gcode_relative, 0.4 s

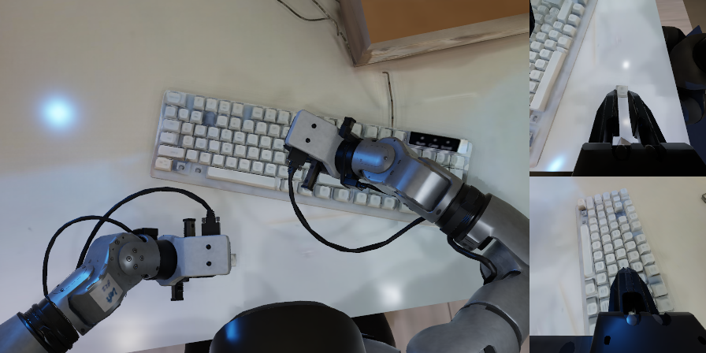R 300 -47 33, 38 62 -69, 86 -51 1, 0. L 156 70 38, -7 -66 -75, -100 9 1, 13. Camera 114 18 945, 16 -2 -99, -15 -99 0

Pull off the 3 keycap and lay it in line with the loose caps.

T1 G91 G1 X0.2 Y0.1 Z0.0
T2 G91 G1 X0.9 Y0.3 Z0.7 A0.1 B0.2 C0.1 S0.0
